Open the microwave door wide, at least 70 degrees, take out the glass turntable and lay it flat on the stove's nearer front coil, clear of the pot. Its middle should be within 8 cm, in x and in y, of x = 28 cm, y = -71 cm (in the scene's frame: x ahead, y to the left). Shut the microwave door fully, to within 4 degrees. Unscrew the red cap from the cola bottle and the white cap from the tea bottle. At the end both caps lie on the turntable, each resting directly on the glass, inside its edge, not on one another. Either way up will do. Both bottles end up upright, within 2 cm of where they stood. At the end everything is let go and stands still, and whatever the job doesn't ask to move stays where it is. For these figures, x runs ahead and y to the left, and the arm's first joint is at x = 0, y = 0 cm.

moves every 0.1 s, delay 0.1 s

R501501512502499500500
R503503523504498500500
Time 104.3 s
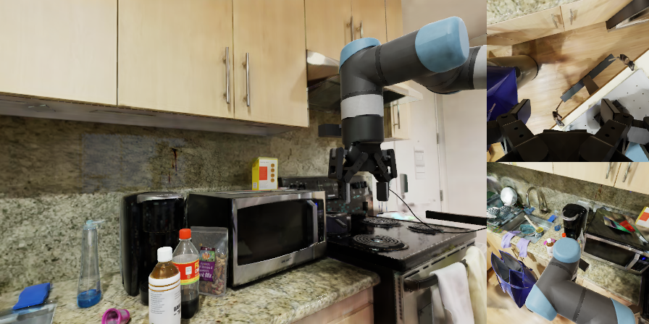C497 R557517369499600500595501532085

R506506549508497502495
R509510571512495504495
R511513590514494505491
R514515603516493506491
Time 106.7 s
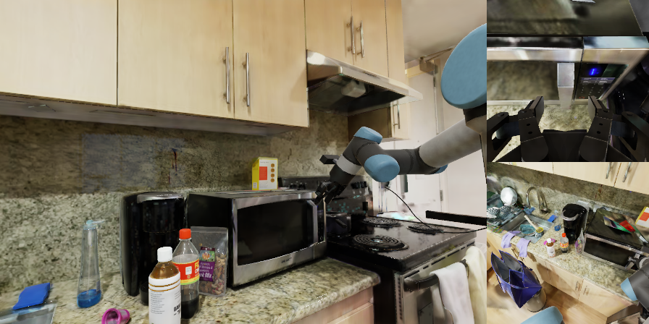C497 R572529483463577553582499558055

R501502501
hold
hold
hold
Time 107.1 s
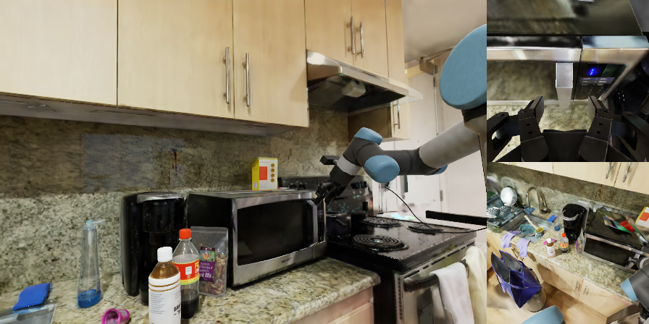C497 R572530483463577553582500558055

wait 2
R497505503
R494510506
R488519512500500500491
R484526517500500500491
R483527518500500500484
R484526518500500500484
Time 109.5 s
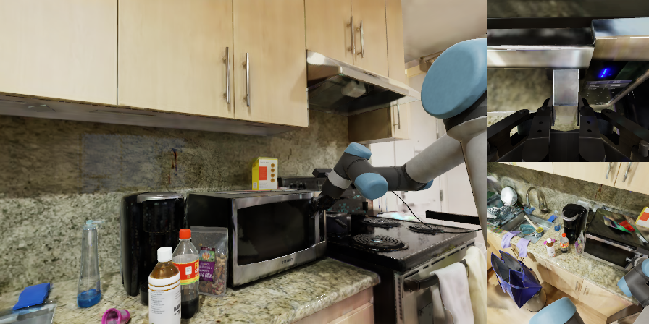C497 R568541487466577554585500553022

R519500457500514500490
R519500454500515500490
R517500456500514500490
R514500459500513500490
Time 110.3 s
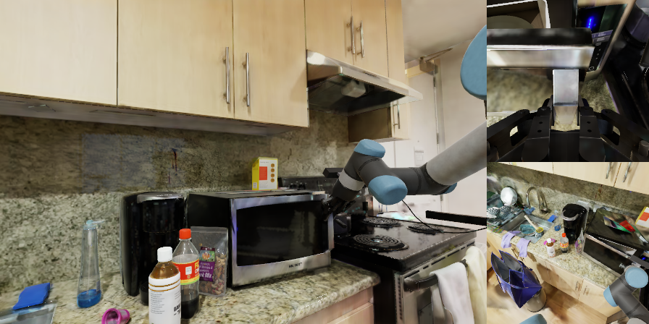C497 R575541470478577561594500534022

R504494486499502500520
R504488485499501500520
R505467484494502499517
R505447484489503499500
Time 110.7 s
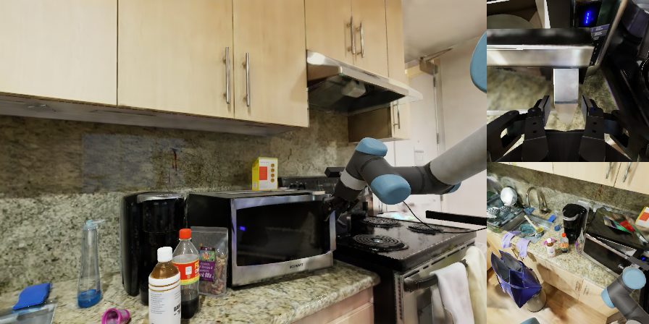C497 R575540468479577560595500533042

R500426488481515507488
R495409492475527515488
R486415505470543523477
R478424516467556528477
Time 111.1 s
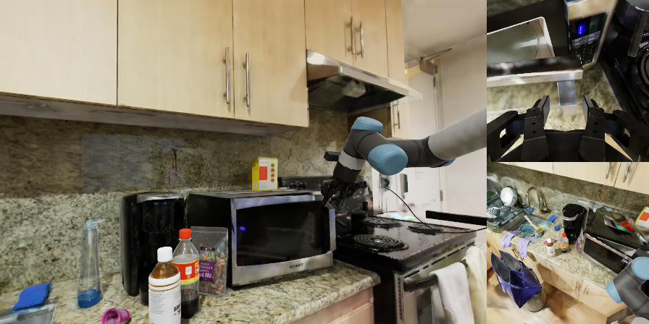C497 R575523466481585549598512518034

R469447531466568529474
R462467544465576528478
R460489549467575524478
R460505551469574520482
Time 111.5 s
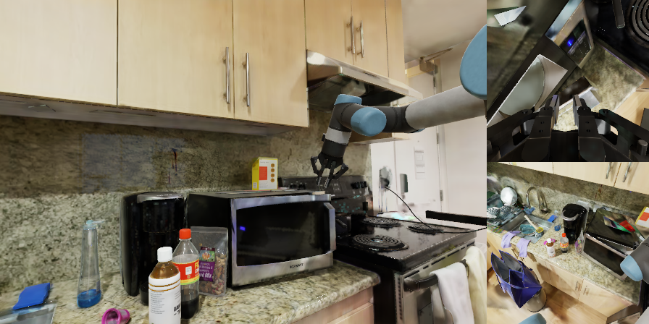C497 R568510474482592535586532460012

R469527539476558514488
R478543526483542509492
R491542505490525504500
R500536489495513502500
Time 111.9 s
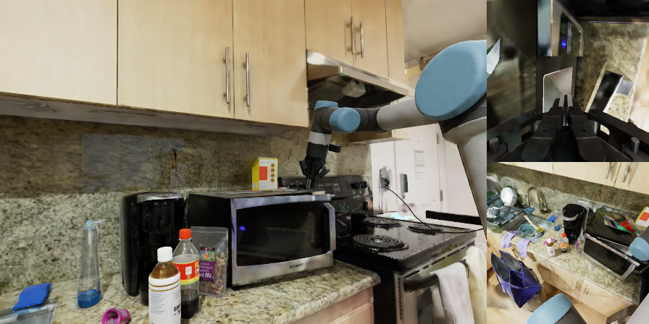C497 R560517483485596525554529421001

R507524477497506501500
R511514470499503500500
R515506462
R517501456
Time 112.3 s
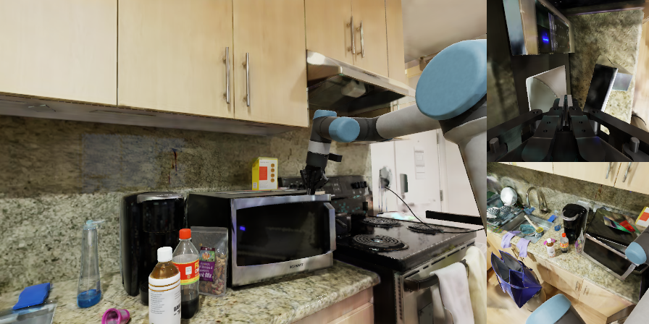C497 R562523478486596523550527418001

R520499442
R521498430
R519498416
R517498405
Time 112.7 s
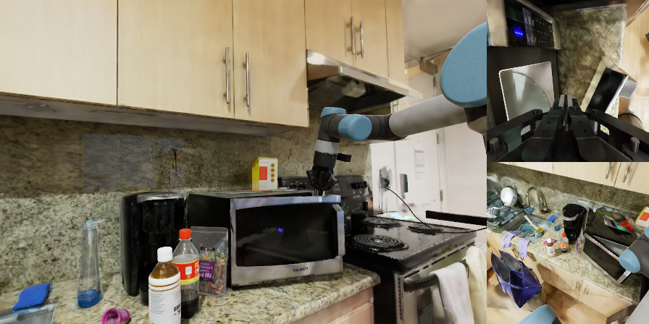C497 R565523465486596523550527418001

R510498398
R504498394
R494499392
R487499392
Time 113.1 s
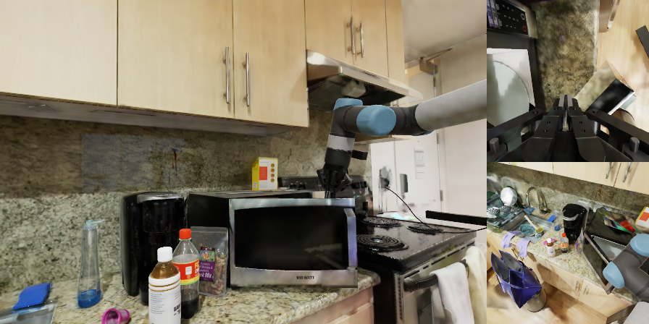C497 R567523441486596524550527418001

R481500399
R477500407
R476500420
R475500431
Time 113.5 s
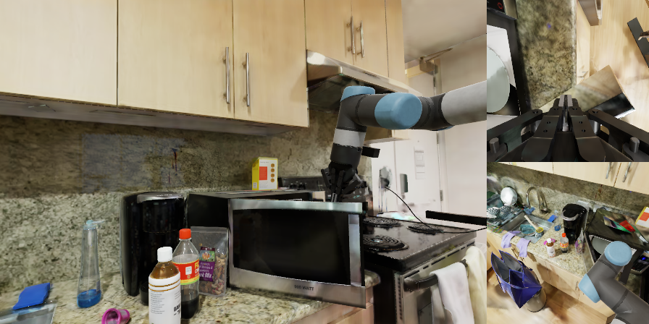C497 R561523418486596524550527418001

R477500443
R479500452
R482500461
R484500468
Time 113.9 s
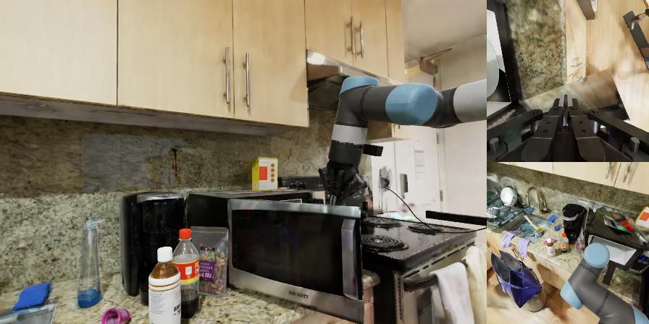C497 R555523405486596524550528418001

R487500474
R489500478
R493500483
R496500488
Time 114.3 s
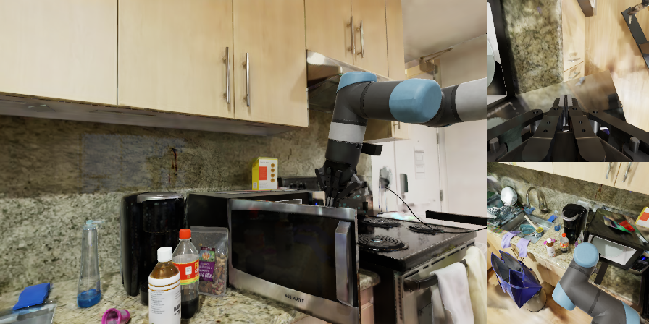C497 R551523400486596524550528418001

R499500492
R501500495
R502500496
R502500497
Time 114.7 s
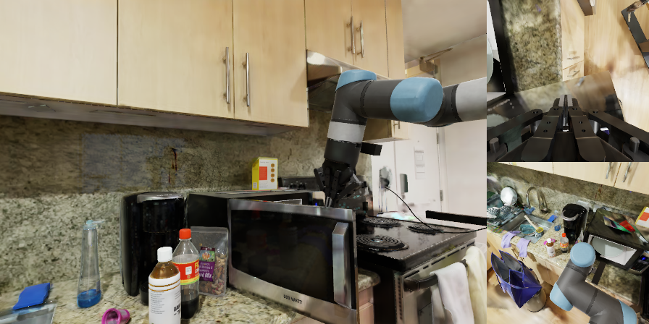C497 R551523399486596524550528418001

R502500498
hold
hold
hold
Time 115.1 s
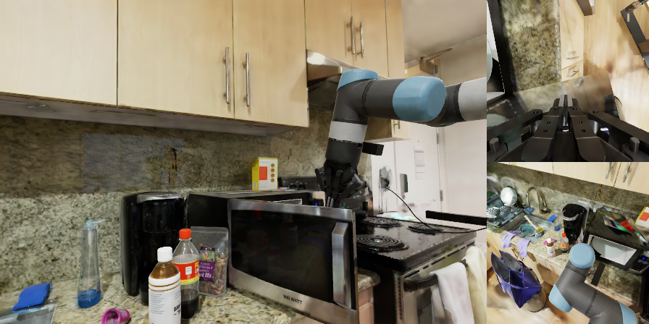C497 R551523398486596524550527418001

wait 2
R499504512502498502499
R499508522505496504499
R498516546511492508499
R497524567516489512499
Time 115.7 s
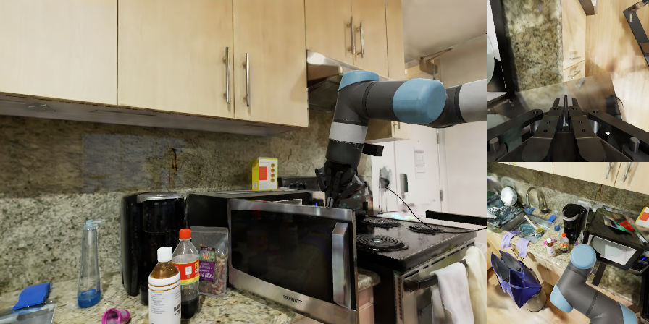C497 R551524401483595526551531419001

R493534584519488514514
R489542595521487516506
R482550598520490515519
R477555597518492513519
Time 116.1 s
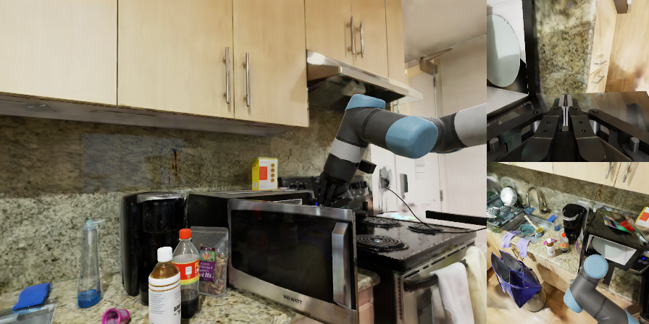C497 R549532421469587538553549431009

R470561593515496511528
R465565590512499510527
R462568587510500509538
R460570585509501508534
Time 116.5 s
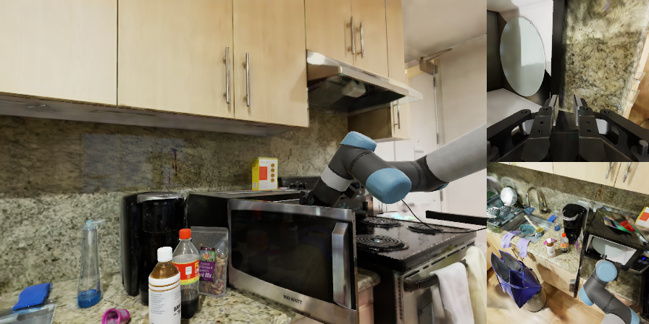C497 R542546444460578548550562440029

R460569578508502507533
R460568572507502506526
R465560557505501504516
R470553544503501503509
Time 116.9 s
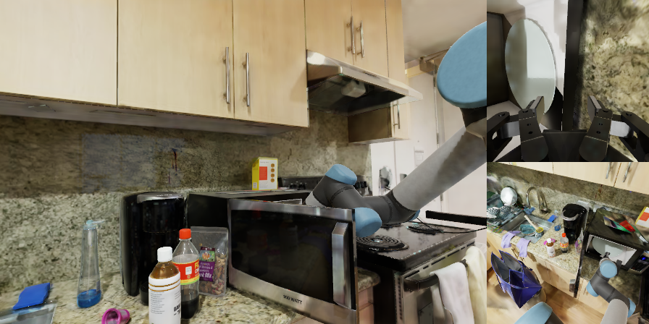C497 R533561463457573553546569444059

R478542531
R483532521
R489521513
R493513508
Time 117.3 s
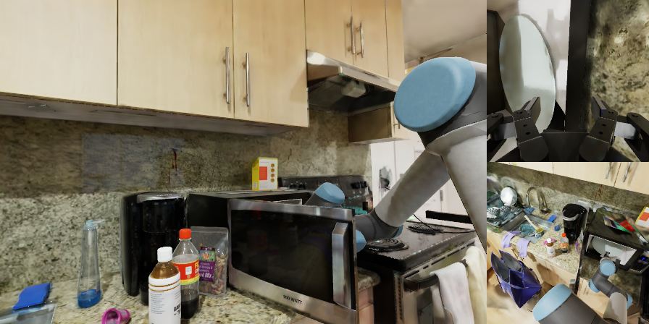C497 R529571470456571554545570444062

R495508504
R497505503
R497503501
R498502500
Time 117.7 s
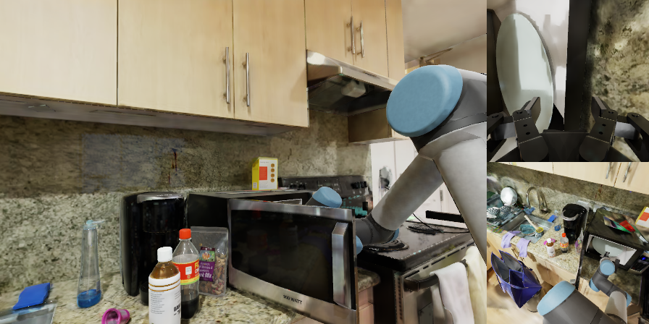C497 R528573471456571554545570444062

R499500500
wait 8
R498502504
R494506509
R489513517500500499500
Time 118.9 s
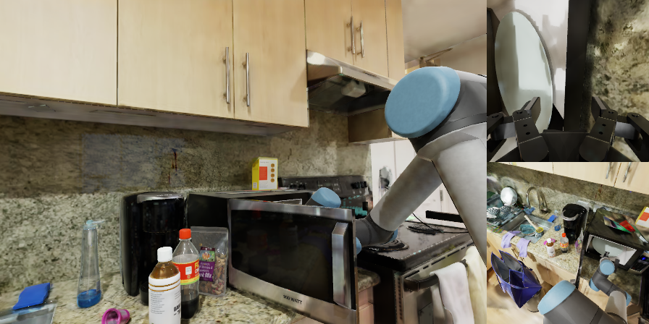C497 R527573471456571554545570444062

R484521524
R483524523
R485525520499500499500
R489523514
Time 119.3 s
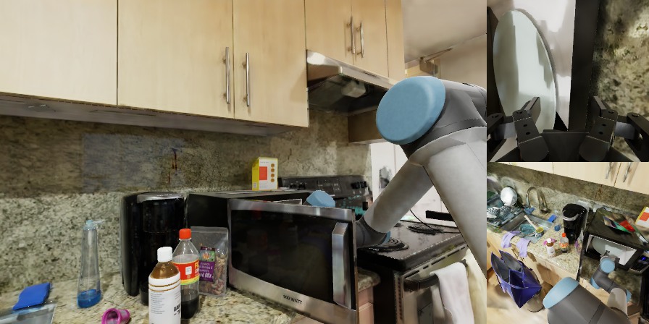C497 R524577477456572554545570444062

R492521509
R499516500
R505512493
R513508483
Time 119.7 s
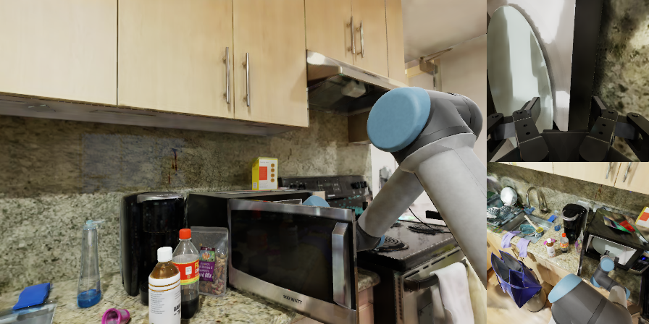C497 R523580478457572554545569444062

R520506475
R525503469
R529503465
R528503465
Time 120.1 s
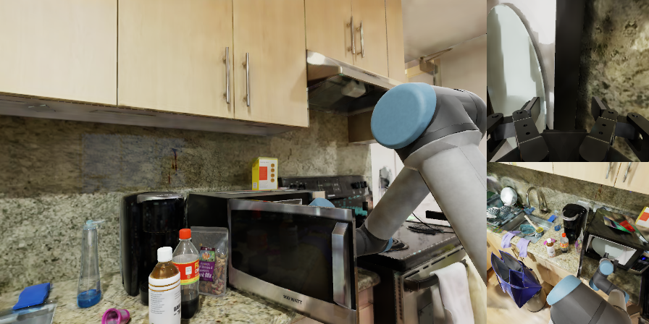C497 R527581472457572554545569444063

R528503466
R523504472
R519504477
R513498484500500501500
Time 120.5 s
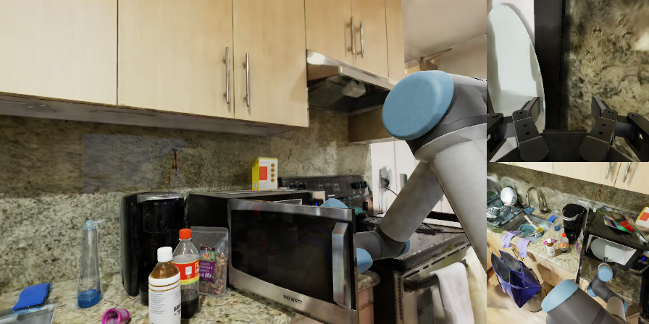C497 R533581465457572554545569444063

R508491490
R501489498508500507492
R495488505516500513492
R490489512525500521482
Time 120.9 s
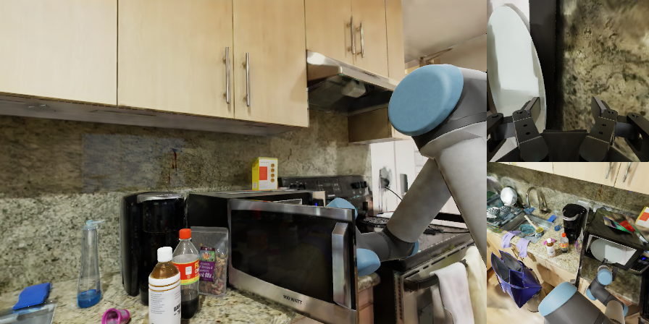C497 R535579463454569557543573447063

R487493516531500526482
R487496515531500527481
R488498513530500525484
R491500509524500520488
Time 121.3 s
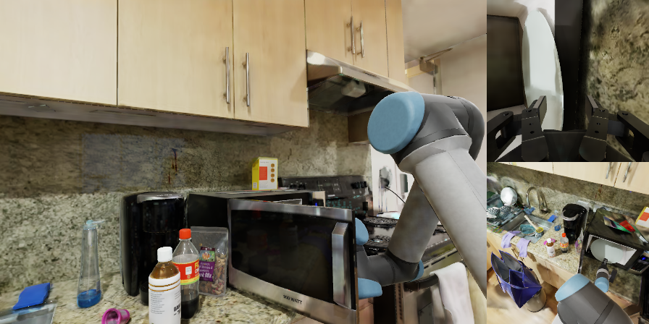C497 R531576468443542571526591468044

R493501507519500516491
R496502504513500511500
R498503503508500507500
R499503502504500504500
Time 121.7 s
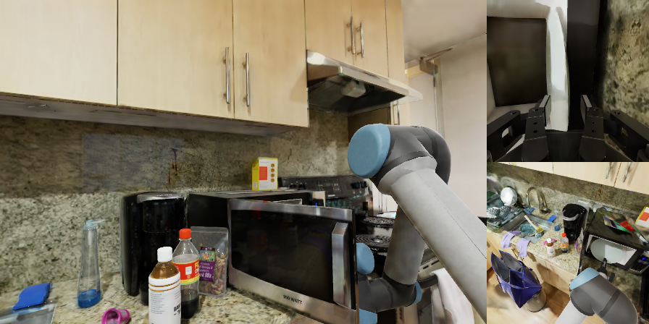C497 R530575469439523576515597482036

R500504501
R500504501
R500504500
R500504500
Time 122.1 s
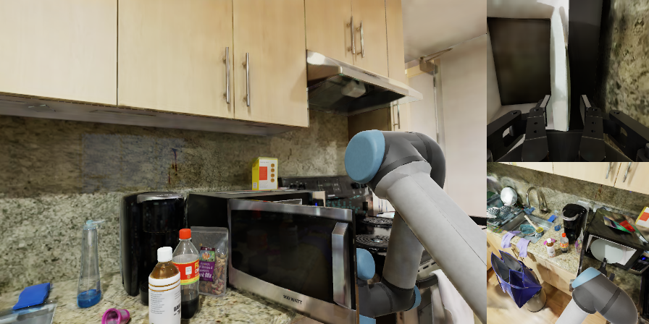C497 R530576469439520576513598484036

R500503500
hold
hold
hold
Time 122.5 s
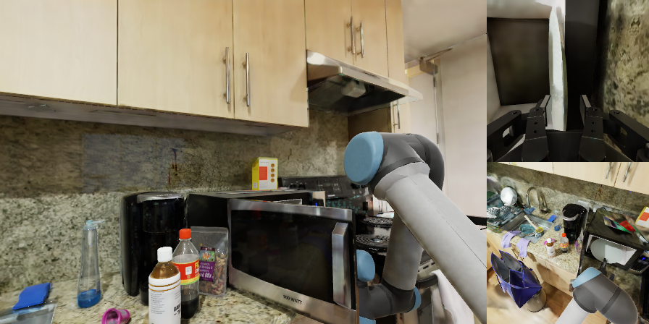C497 R530576469439520576513598484036

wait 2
R499499503500500500492
R498499506500500500492
R498499506500500500464
R498499505500500500464
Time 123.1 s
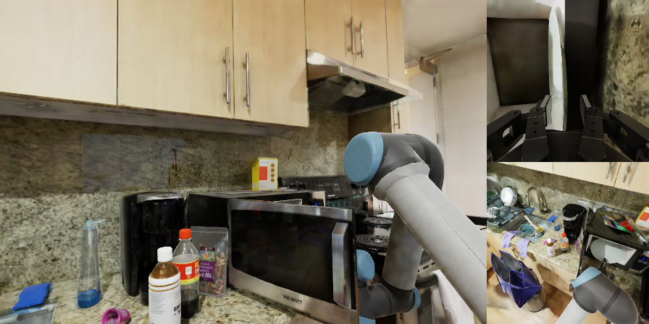C497 R530576470439521576513598484031

R498500503500500500469
R498500502500500500472
R499501502500500500482
R499500501500500500495
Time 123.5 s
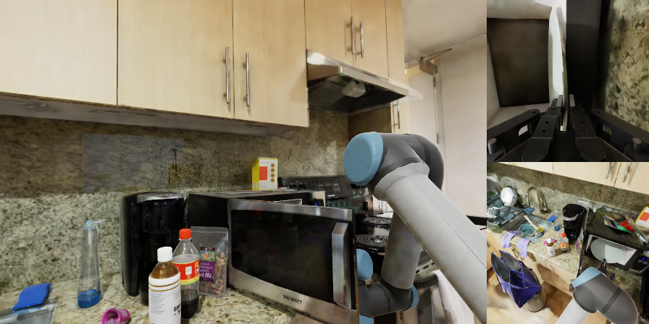C497 R529577471439521576513598483006

R500493499501500500494
R500487498501500501494
R502475495503500502494
R503464493504500503494
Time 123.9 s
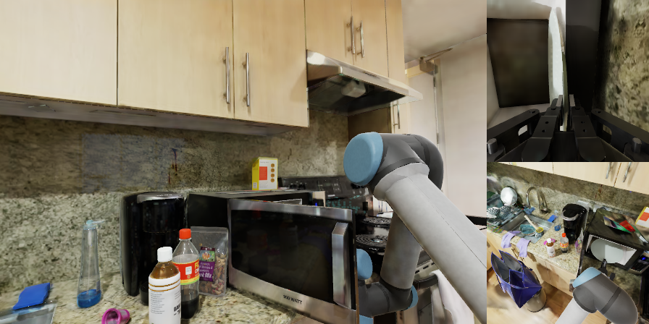C497 R529576471439521576513598483006

R504458492505500503494
R505454492505500503493
R505459493505500503493
R504464494504500503491
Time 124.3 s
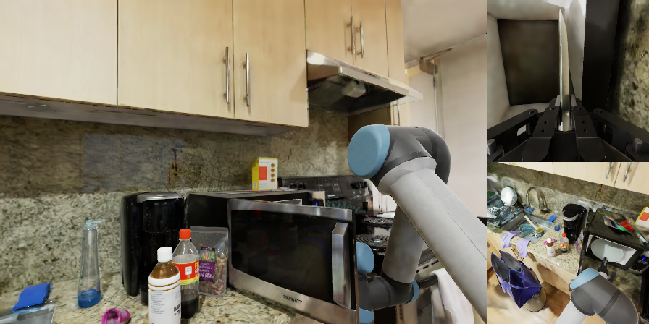C497 R530568470438517577511598486010

R504473495503500502491
R503480496503500502490
R502486497
R502489498
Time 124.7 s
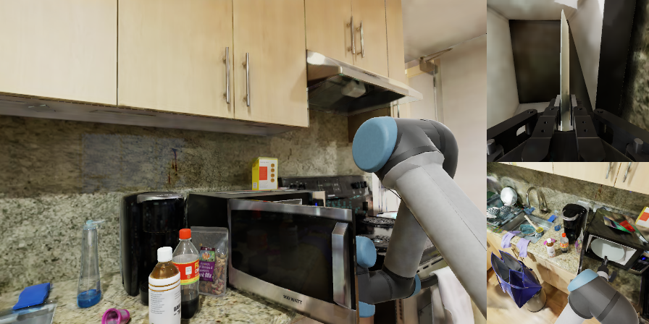C497 R530563469438515577509599488010

R502490498
R501491499
R501492499
R501494499
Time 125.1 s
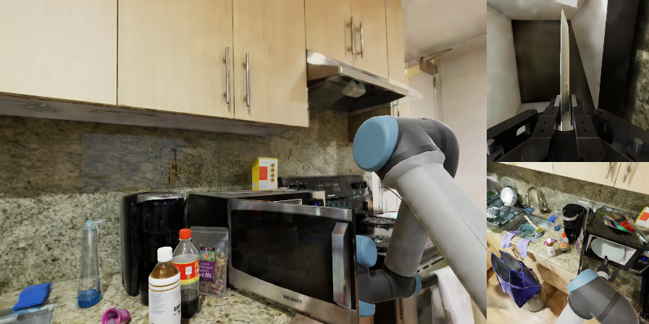C497 R530562469438514577509599489010

R501496499
hold
hold
hold
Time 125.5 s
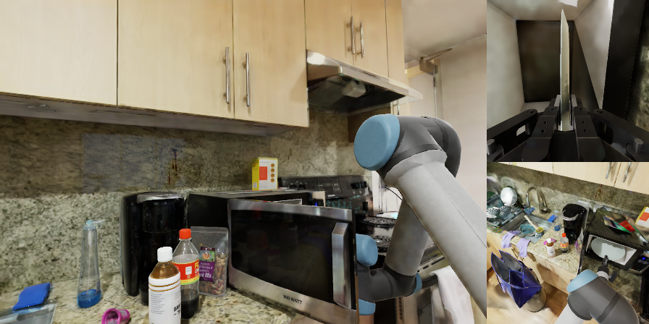C497 R531561468438513577508599490010

R499502501
R499502501
R499502501
R499502501
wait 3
R504501494
R508501489
R516499478502499501490
R524497468503498503490
R532494458505499504490
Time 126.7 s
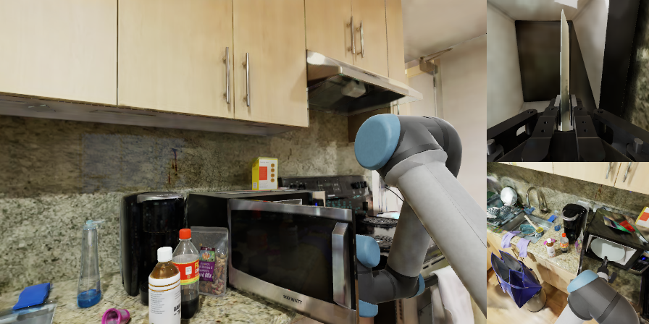C497 R533562465438513577508599490010

R537493450506501504490
R542494441506505504490
R545496435505509503490
R549498428504516503490
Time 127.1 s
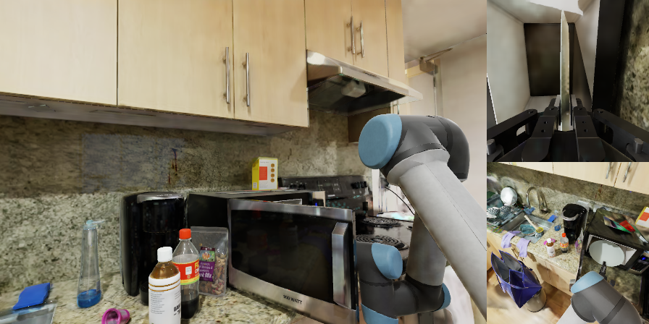C497 R541561453439508579505600494010

R552500424503521502490
R555502427503526501490
R558504431502529501490
R562504446501532501490
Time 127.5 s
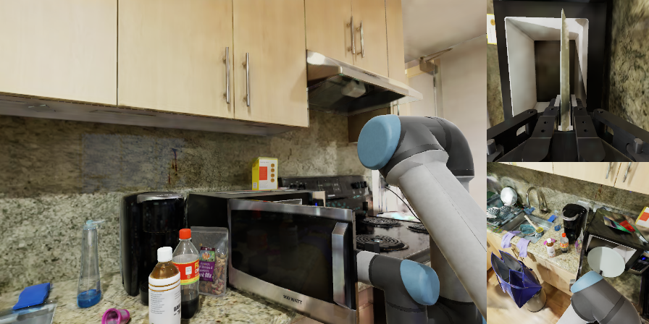C497 R553562436454505589502600496010

R565503460501533500490
R570501482500535500490
R574500500500537500490
R577499521499538500490
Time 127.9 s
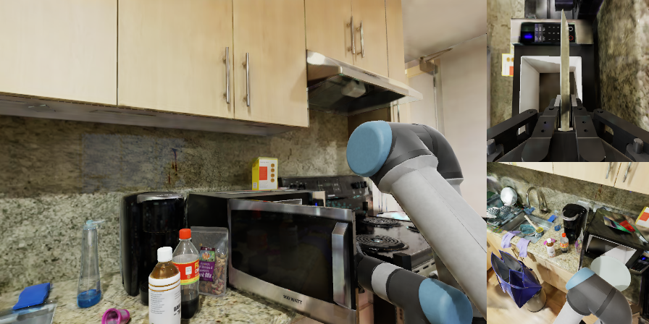C497 R569562428480504598501600496010

R578498536499538500490
R577497549499536500490
R575495556499535500490
R571495562499532500490
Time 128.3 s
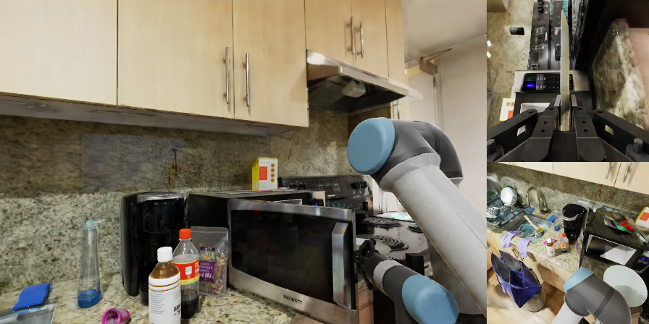C497 R587563437511506599500600494010

R568495565499529501490
R563496567499526501490
R560496569499523501490
R557497571499521501490
